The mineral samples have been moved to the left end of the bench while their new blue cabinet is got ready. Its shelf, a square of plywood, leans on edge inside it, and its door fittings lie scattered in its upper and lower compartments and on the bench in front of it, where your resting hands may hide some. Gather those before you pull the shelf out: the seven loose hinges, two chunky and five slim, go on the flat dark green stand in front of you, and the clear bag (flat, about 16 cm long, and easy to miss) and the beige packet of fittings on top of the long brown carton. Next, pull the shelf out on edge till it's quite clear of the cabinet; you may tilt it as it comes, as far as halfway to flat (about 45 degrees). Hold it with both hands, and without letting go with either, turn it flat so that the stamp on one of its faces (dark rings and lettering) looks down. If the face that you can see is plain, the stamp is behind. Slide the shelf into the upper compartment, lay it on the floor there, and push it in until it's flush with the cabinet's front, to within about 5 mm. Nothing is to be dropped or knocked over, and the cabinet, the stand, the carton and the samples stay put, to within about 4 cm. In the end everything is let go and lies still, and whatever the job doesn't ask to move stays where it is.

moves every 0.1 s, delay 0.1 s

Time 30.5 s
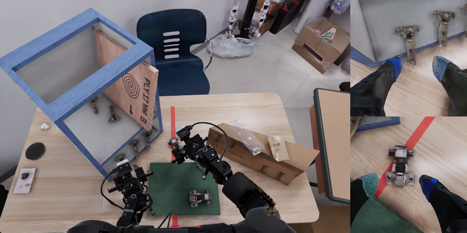C559 R501720349460575552580501560057e552664279 L448721325464557574590500544041e457673236

R494505501498499499500 L494500502500497499500
R496503501 L495500501
R498501500 L497500500
L498500500
L498500500
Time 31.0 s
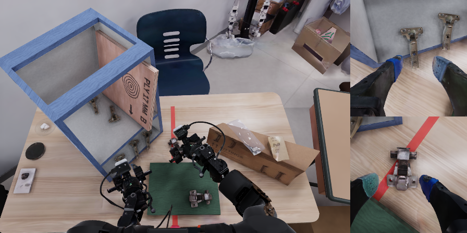C559 R499721350460576551580501561057e549664281 L447721325462557573589499546041e459673237

L497500500
hold
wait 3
R496509505 L496509508500501500500
R493518510500499500500 L492518516500502500500
R493520511 L489519518
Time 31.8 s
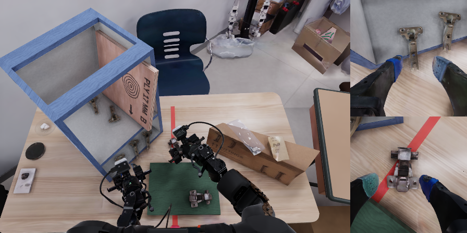C559 R498723351460577550579501561057e547664282 L446723328464558573589498545041e459673239

R497518510 L489517516
R498516509 L494510509500500501460
R498515508 L496504502500500501460
R500509505500500499460 L499501499500500501473
R503504502499500499460 L499501499500500500487
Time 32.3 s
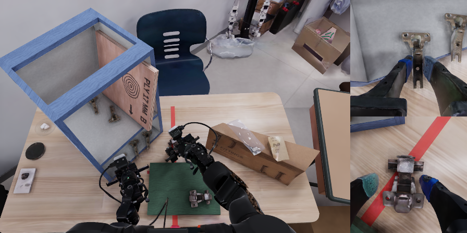C559 R494731355459576550578501562050e535660288 L443728333464557574589499545014e458675246

R503500502500500500460 L499501499500500500487
R501499502500500500476 L499501499500500501487
R501494500501500500479 L500496497e493499496
R502489498501500500479 L502491494e492499491
R504481496501500501479 L505484490
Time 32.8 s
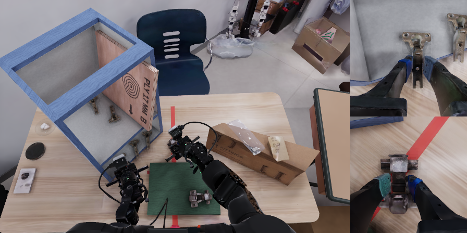C559 R495731355460577549578500563022e535660288 L442728332463557573589499546014e457674245

R504477493 L508478489
R502482497 L505484494
R499492500 L503492500
L502498500
L502498501
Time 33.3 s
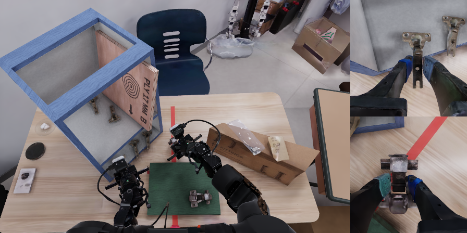C559 R496724353460577550577500563022e544663285 L444723329463558573589499546014e455674240

L501498501
hold
hold
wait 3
R509497493499506500490 L515501495500507500490
R518495486498511500490 L529501490500513500490
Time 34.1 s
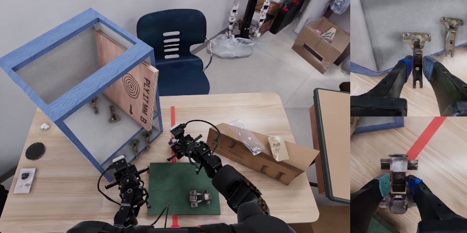C559 R497724353460577550579500562022e545663284 L445722329464557574590499544013e455673240

R516497486498508500490 L529503490499511499490
R515495482499508500490 L527501492500511499490
R519493477499511500490 L531500491500514500490
R518495476499510500490 L529500490500513500490
R517496474500510501490 L527501491500513499490
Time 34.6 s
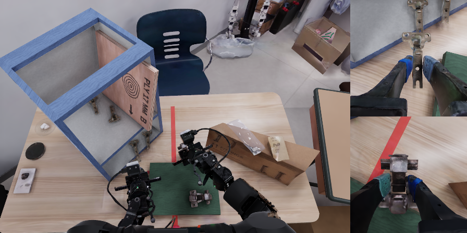C559 R507722344471579554589501546022e554666274 L460723324481558579597500524013e454672235

R517495472501511501490 L526500492501514500490
R518497471501510500490 L525499492501513500490
R515498470501510500490 L523500493500513499490
R516499469502511500490 L522501494500514499490
R514501470502510500490 L518502495500513500490
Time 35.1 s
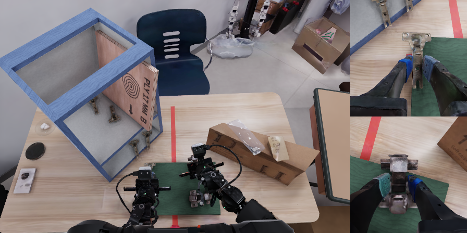C559 R517721330482579559596502527022e561667260 L472723321500558582600499500013e451671233

R512507475502509500490e496502468 L515506495500516500490
R509510480502508500490e490504470 L512509496500518500490
R503510487500505501490 L505508499500511500490
R500507495 L501506501500503500490
R500502501501501500520 L501503501501500500520
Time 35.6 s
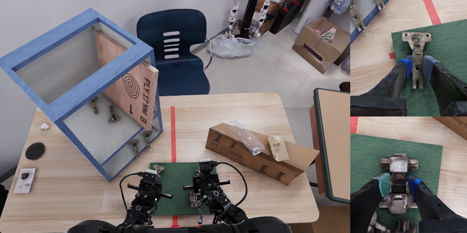C559 R522724320490578562599502514022e561668248 L478725319519558579597500477013e446670235

R500501501500500500520e492503494 L501501501501500499520
R499500500500500500516e491503492 L501499500500500499516
R499501496 L501498499
R499493490 L499490494
R500484487 L498482489
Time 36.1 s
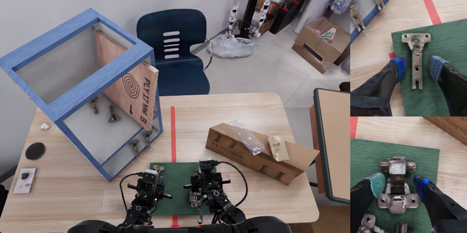C559 R522723320490577563599501514040e560668246 L478725319519557580597500477032e446670234

R501476493504494503500 L494484492501493500500
R501473500507489506500e515489486 L493488499502486499500
R502469509507488506509e515490492 L491493508502483499508
R502467513507490506509 L489497513502484499508
R503471514506492504506 L489499513501487500500
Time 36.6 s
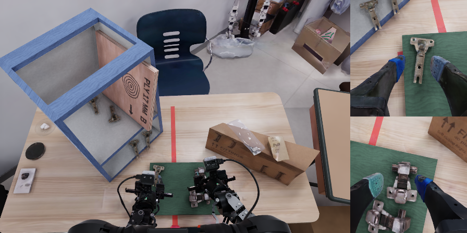C559 R522711320475571566596508527046e566664242 L475719318505555583600500494037e449670230

R502472515506491504500 L486501516501488500500
R500469517506490505500 L485502519501487500500
R503467519507491504500 L484502520502486500500
R502467519507491505500 L484503522502487500500
R502468517506491505500 L483505523501487500500
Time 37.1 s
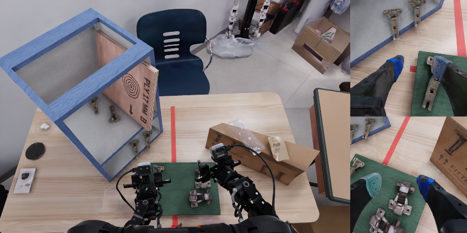C559 R523696327458561567589514543050e573660245 L468719327487553584599500516040e456672236

R503470517506492504500 L484504522501487500500
R503480512504495502500 L490503514501492499500
R503485509503496501500 L491504511501493499500
R502486507503496501500 L490505512501493500500
R503486509503496501500 L492504512500494499500
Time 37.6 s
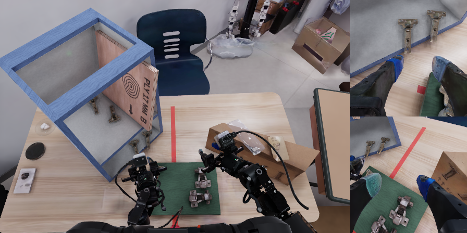C559 R522684332446553565582516555050e576657250 L462720335473551582595500531040e460674243

R502489507502497502500 L493503510500495499500
R503493507502498501500 L494503507500495500500
R503495506 L496503506500496500500
R503495506501499500500 L496503506500496499500
R503495505501498501500 L495502506500496499500
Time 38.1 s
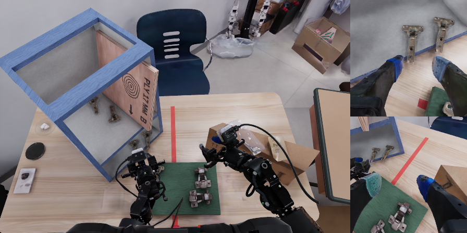C559 R522678335441548564578517560050e577656252 L459721339467550580593500538040e462675249

R504495505 L496502506501496499500
R504496505501499500500 L497502504501497499500
R503499503 L498503501
R503502502
R503502502
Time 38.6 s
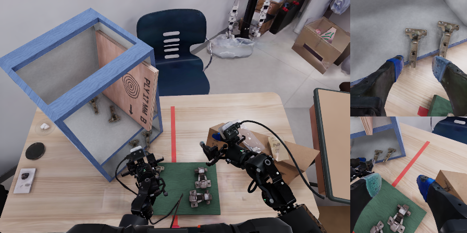C559 R522676336438547563576517562050e578656253 L457721341464550579591499541040e463675251

R503502502
R503502502
R502501501
hold
hold
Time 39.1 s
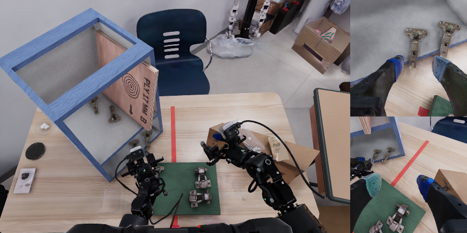C559 R523677336439547563577517562050e578656254 L457722341464550579591499542040e463675252

hold
L498504505500504500492
L495508510500507500492
L490511513500507501495
L490512513499505502500
L492512513499503501500
L494511514
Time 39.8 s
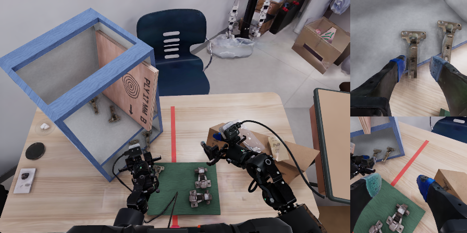C559 R523677336439547563577517562050e578656254 L456726346472550582594499533033e461674256

L495507507500501501467
L497502502500501501467e492499505
L499501500499501500481e492499502
L499502499499501501488
L500499494499500500488
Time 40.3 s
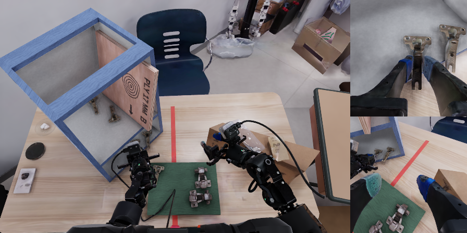C559 R523677336439547563577517562050e578656254 L454727350473549583595498532013e459674260

L502496489499500501488
L504491483
L507486481
L505488489
L503495497
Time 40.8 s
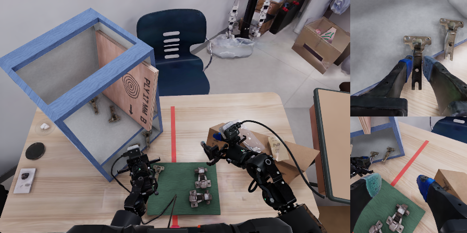C559 R523677336439547563577517562050e578656254 L455725343472551581594499533013e458675254

hold
hold
hold
hold
hold
hold
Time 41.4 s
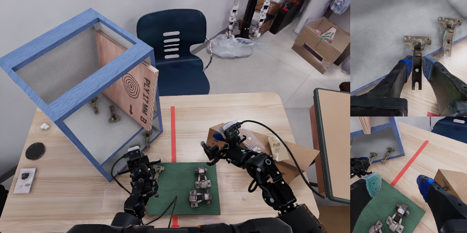C559 R523677336439547563577517562050e578656254 L456724342472551582595499533013e457675252

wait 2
L512494493500507499490
L524488485500514499490
L532488480500517500490
L533490479499518500490
L523493486500513499490
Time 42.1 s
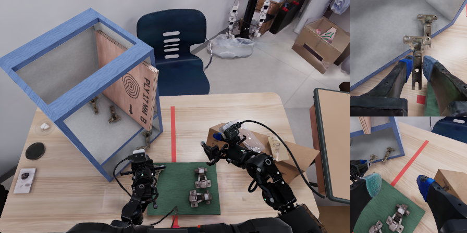C559 R523677336439547563577517562050e578656254 L465720338487550585599499515013e454674246

L522495486500512500490
L528496482500515500490
L523497485500512499490
L522499484499512500490
L528499482499516500490
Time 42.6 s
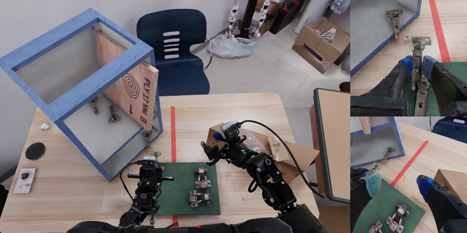C559 R523677336439547563577517562050e578656254 L477717331507550586600499493013e449673241

L523501485499512499490
L521503486500512500490
L527503483500517501490
L532505479500520500490
L530506480500519500490
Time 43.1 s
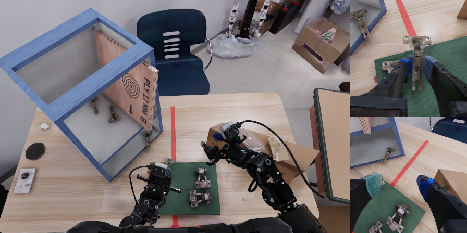C559 R523677336439547563577517562050e578656254 L490718324529550581594499466013e446672240

L527508483500519500490
L524509485500520500490
L519511488500519500490
L516512489500519501490
L511512493500519501490
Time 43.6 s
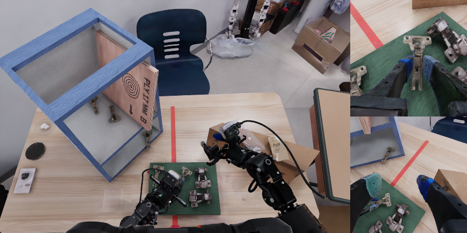C559 R523677336439547563577517562050e578656254 L504721316556549567577498436013e443671244

L507512495500519500490
L501510499500510501490
L498509500
L500504499499500500520
L500501499500500500520
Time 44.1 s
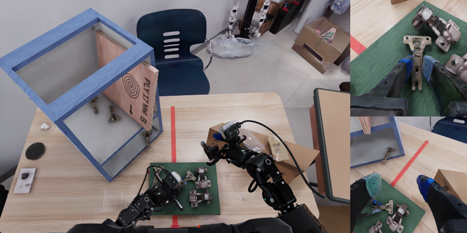C559 R523677336439547563577517562050e578656254 L506725314567550554563499422014e441671250

L500499499500500500516
L499499498
L495491496
L491484493
L490485496500494500500
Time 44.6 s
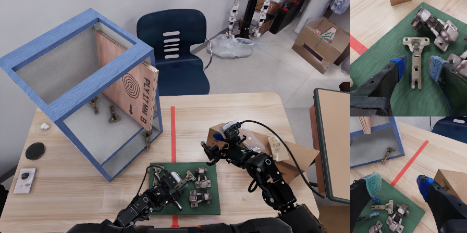C559 R523677336439547563577517562050e578656254 L505723313568550554562500422032e440671249

L490488502501487501500
L487492509500483501500
L485494515500483501500
L481496523501482502508
L478498526500482502508
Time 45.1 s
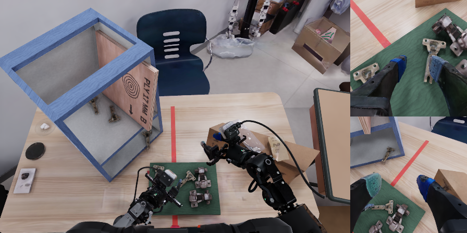C559 R523677336439547563577517562050e578656254 L498718318551551569579504439033e439670243

L476500528500483501505
L475501529501484501500
L481502522500488502500
L481504520499489502500
L478504525500487501500
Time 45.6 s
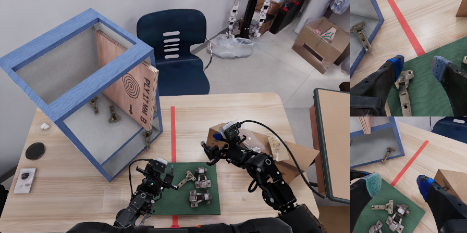C559 R523677336439547563577517562050e578656254 L487717330531551580592507460039e443672245

L478504524500487501500e513504508
L479505523500488501500
L478506523500488501500
L477505523500488502500
L486504514500493501500
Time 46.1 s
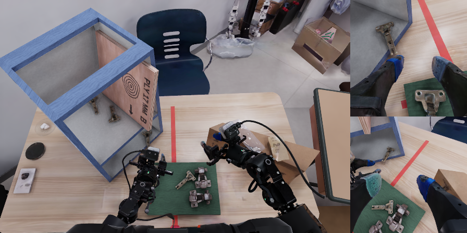C559 R523677336439547563577517562050e578656254 L476718341512550585598509480039e448673250

L490504511500495500500
L489505511500494500500
L489503512500494500500
L491503509500495500500
L492503507500495500500
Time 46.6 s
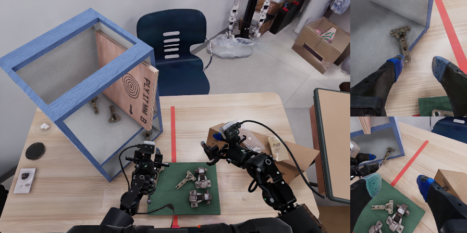C559 R523677336439547563577517562050e578656254 L471720347504550587599511490039e450674255

L493503505499496500500
L494503505500497500500
L494503506500496500500
L494503505499496500500
L496502504
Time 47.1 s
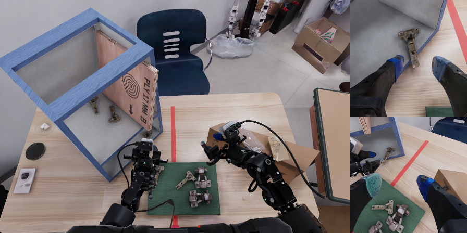C559 R523677336439547563577517562050e578656254 L468720350498550587599512495039e452673258

L497502502
L499503500e497499502
L500502499
hold
hold
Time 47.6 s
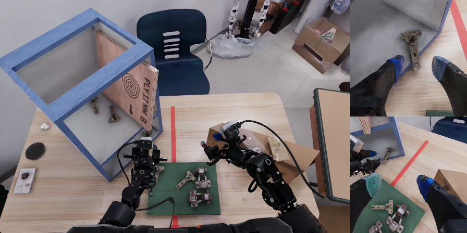C559 R523677336439547563577517562050e578656254 L467720351497550587599511497039e452673260

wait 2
L498510509
L497519519500501500500
L498514514
L497512512
L499513515
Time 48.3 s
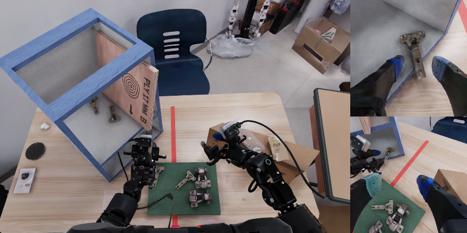C559 R523677336439547563577517562050e578656254 L466725357498550587599512496039e454672266

L499510511
L498503505499500500460
L499501500500500499460
L500500500500500499474
L499501500500500500488
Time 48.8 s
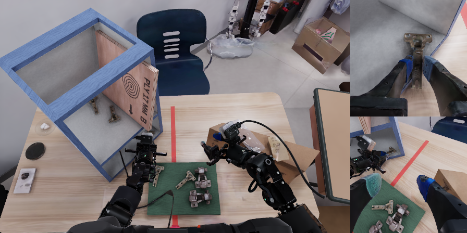C559 R523677336439547563577517562050e578656254 L466728360499550587599511495013e457670271

L499497495500500500488
L500494491500500500488
L500489485e481505480
L501484482e478504477
L503487489
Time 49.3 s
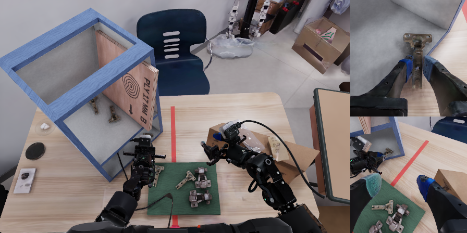C559 R523677336439547563577517562050e578656254 L465726356497551586599511497013e453672267

L505495496
L502499499
L502499500
L503499500
L502499500
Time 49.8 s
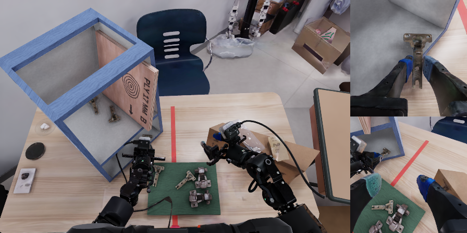C559 R523677336439547563577517562050e578656254 L465724353498550587599511496013e450672263

hold
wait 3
L505494487500506500490
L509488474500513500490
L507491478500511500490
L509490478500511500490
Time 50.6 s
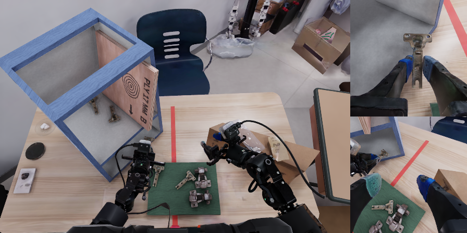C559 R523677336439547563577517562050e578656254 L467722348506550586598511487013e445672258

L514487473500515499490
L511490475500513500490
L510493473500512500490
L514490469500515500490
L511492474500513500490
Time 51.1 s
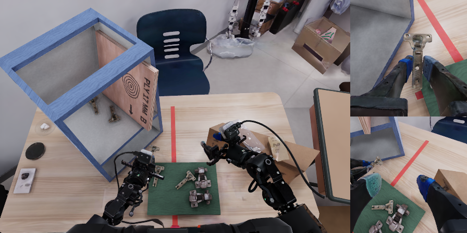C559 R523677336439547563577517562050e578656254 L473717336525550583593511465013e436669249

L512494474500513500490
L515493470501516499490
L512496474500513499490
L512498474500513500490
L516497470501515500490
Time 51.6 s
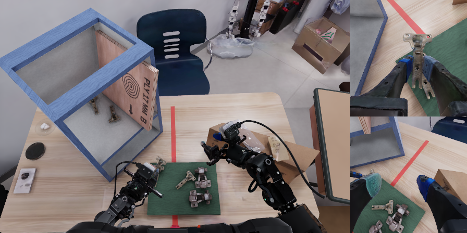C559 R523677336439547563577517562050e578656254 L479714323543550575582512445013e429664244

L513499474500512499490
L513500474499513499490
L515501471500516500490
L512502477500512500490
L513505476499513499490
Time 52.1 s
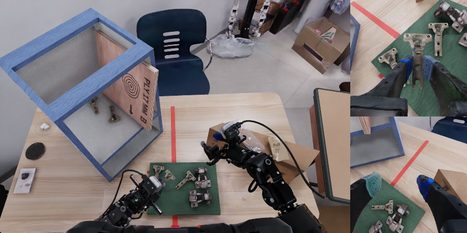C559 R523677336439547563577517562050e578656254 L487714309560550563567512426013e425660242

L516507472500517499490
L510507480499512500490
L507511485499511501490
L511515481501516500490
L510523481500518500490
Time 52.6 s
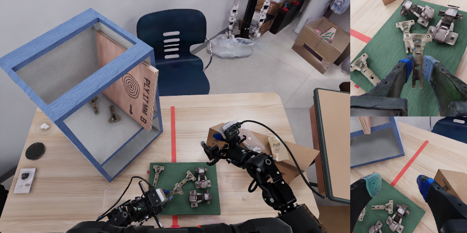C559 R523677336439547563577517562050e578656254 L494717298574549546547512412013e424660243

L508526488499516501490
L502518498499508501490
L500509500
L499503500500500500520
L500501500500500500520
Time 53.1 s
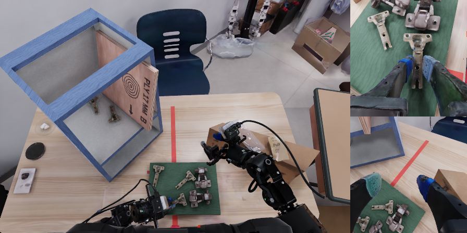C559 R523677336439547563577517562050e578656254 L496725294580550532531512405014e427663248

L500498500500500499516
L499497500
L496489499
L492481498
L492480500499493500500
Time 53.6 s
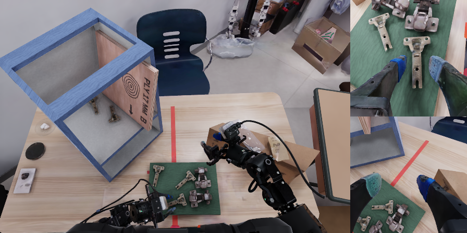C559 R523677336439547563577517562050e578656254 L496723293581550532530512405032e426662247

L494483504499487499500
L494482509499484498500
L491481514500482499500e498495482
L489479519500481499500e499496484
L489479521499481498500
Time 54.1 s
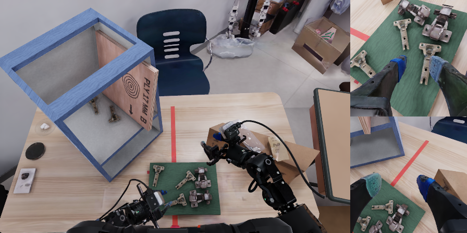C559 R523677336439547563577517562050e578656254 L491714298571550550553511416032e422657241

L488478526500482498500
L486478528500482498500
L485477530500482498500
L484477532500482499500
L484479532500483499500
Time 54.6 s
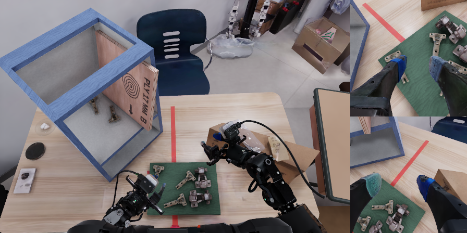C559 R523677336439547563577517562050e578656254 L484704311552550570577508437032e423657238

L484480531500484498500
L487484524501488498500
L487485524501489499500
L483485527500487499500
L484484527501488498500
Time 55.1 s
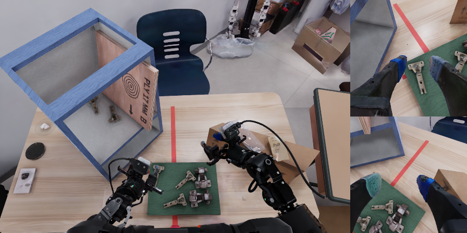C559 R523677336439547563577517562050e578656254 L476696323534550580590506457032e425660240

L484486526501488499500
L481487528500487499500
L482486527501488499500
L480487527500487499500
L478490528499487499500
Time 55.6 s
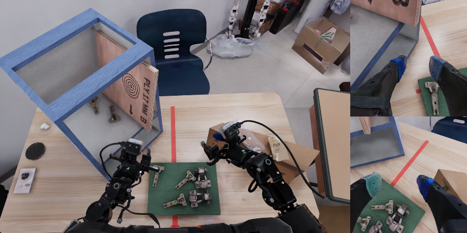C559 R523677336439547563577517562050e578656254 L468689336518549586597505477032e428663246

L478489528500487499500
L477491527500487498500
L476491528500487498500
L474491527500487499500e514506518
L474492526500487499500e515506518
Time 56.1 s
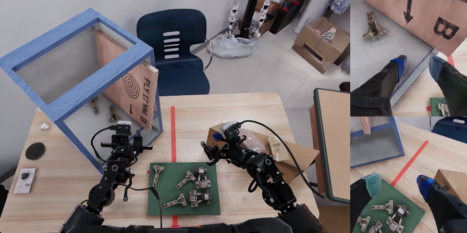C559 R523677336439547563577517562050e578656254 L456684349499549587600503499032e432666255

L474495526499487498500
L475495524499488499500
L482496516500492499500
L485498512500494499500
L485500512500494499500e511503509
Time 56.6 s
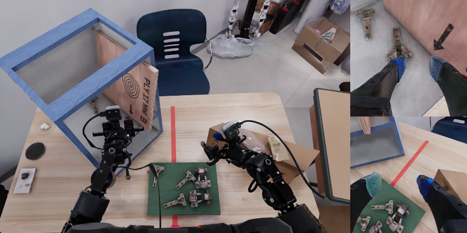C559 R523677336439547563577517562050e578656254 L446681359485549586599501516032e436667264

L486498512500494499500e513503509
L489500509499495498500
L490500507499496499500
L492500506500496500500
L493500506500497500500
